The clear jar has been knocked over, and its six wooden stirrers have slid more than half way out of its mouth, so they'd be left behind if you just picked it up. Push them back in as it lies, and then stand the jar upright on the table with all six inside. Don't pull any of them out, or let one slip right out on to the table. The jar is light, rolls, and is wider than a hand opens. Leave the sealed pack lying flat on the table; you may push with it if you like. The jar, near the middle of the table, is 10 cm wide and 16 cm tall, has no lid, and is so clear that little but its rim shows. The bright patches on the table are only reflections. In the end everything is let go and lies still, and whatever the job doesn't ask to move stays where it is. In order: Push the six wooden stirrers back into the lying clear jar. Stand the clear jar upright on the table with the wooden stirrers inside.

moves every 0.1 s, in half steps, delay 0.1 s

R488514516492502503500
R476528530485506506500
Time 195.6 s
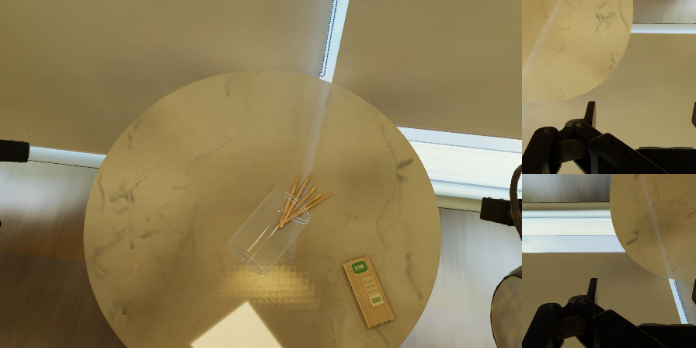C562 R587650312506589545401499515087e552603167 L406648336506589546401500513088e399603186

R450554561470510514500
R429574588456514520500
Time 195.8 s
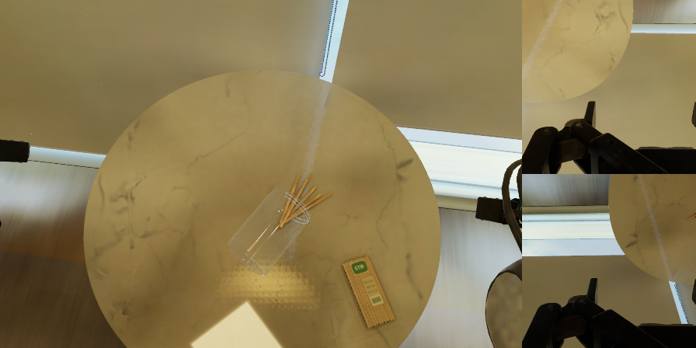C562 R586652313505590543401498516087e552600169 L406648336506589546401500513088e399603186

R419584612447516523500
R416592625439518525500
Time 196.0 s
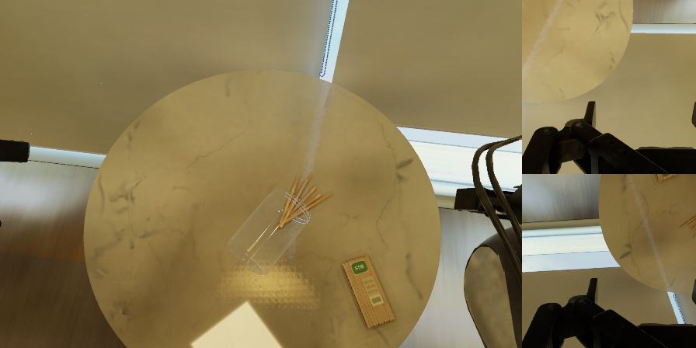C562 R580658317502594535402495519087e554594177 L406648336506589546401500513088e399603186

R415596633437520525500
R416598635437520525500
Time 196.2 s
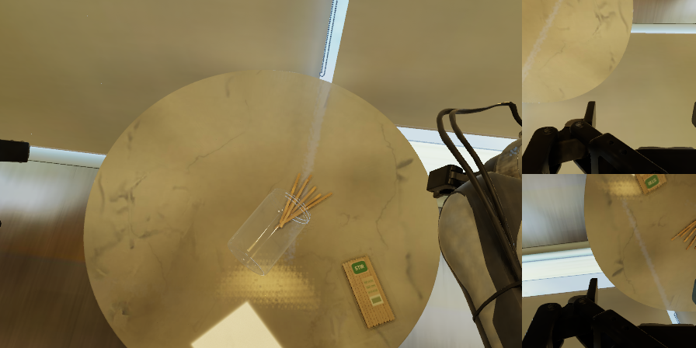C562 R575663322499597526403493523087e556586187 L406648336506589546401500513088e399603186

R415600633437520527500
R415602629437520527500
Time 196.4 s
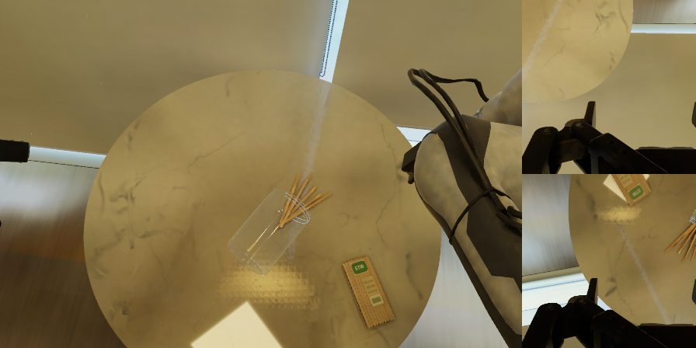C562 R567672331493599508405491530087e559578210 L406648336506589546401500513088e399603186

R414602627439520527500
R412602625439520525500
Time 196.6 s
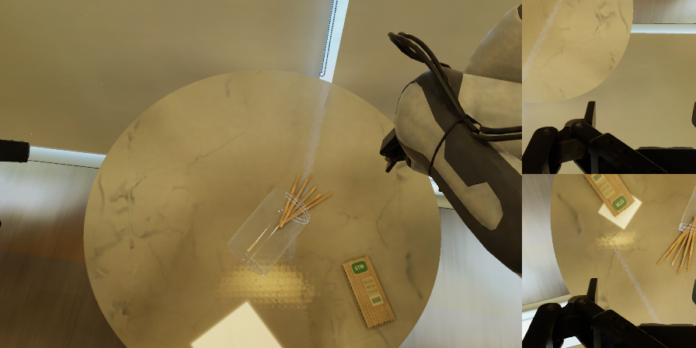C562 R561680339486599493407490536087e561576229 L406648336506589546401500513088e399603186

R412606621441520524500
R411608617441520524500
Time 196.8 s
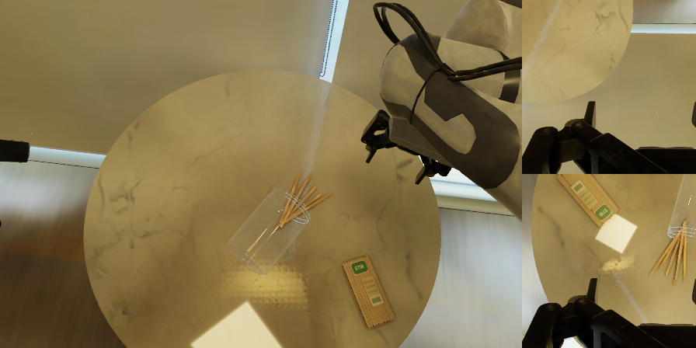C562 R555688346480596480410490542087e563579247 L406648336506589546401500513088e399603186

R412612611441520524500
R416616606441520524500
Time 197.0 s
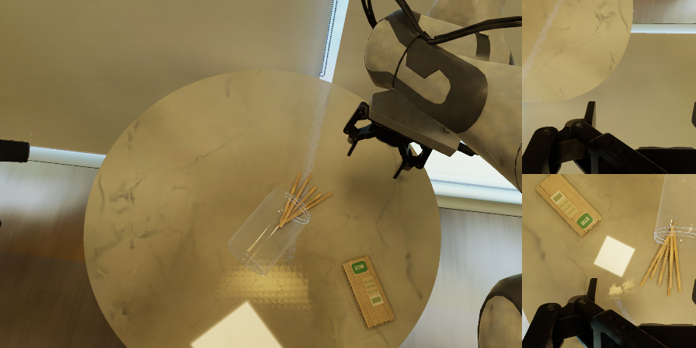C562 R548696352473591468413491548087e564585264 L406648336506589546401500513088e399603186

R420618596443518524500
R425620585447518523500
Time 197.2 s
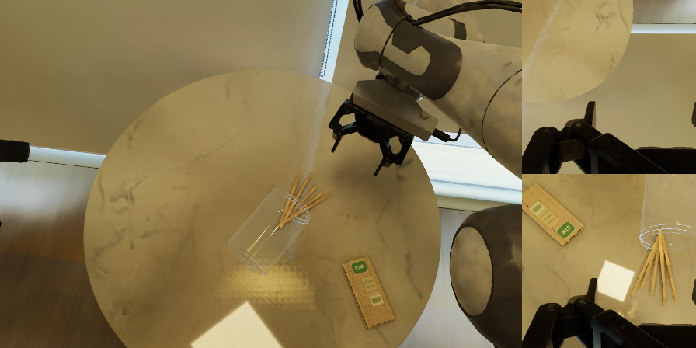C562 R542705358466583457416493553087e565595279 L406648336506589546401500513088e399603186

R439608567452516521500
R451596551460514518500
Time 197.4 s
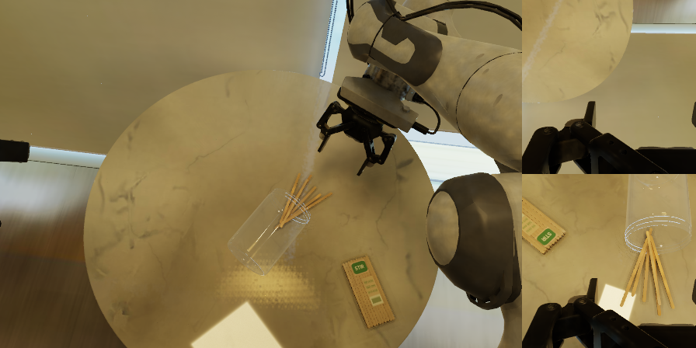C562 R537714362459575448418495557087e566608291 L406648336506589546401500513088e399603186

R466566535469512512500
R479542527477510509500
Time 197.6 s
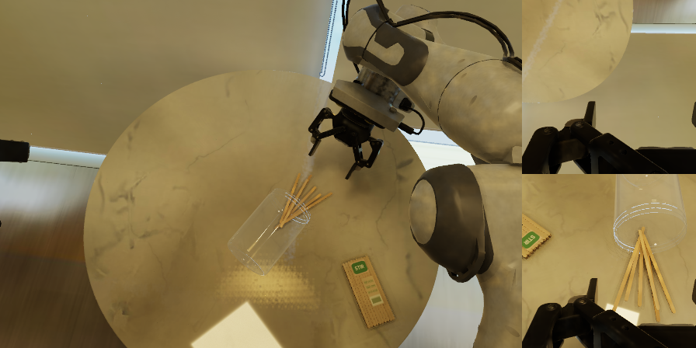C562 R533723364455568442420498560087e567619298 L406648336506589546401500513088e399603186

R489512522487506506500
R493494519493504505500
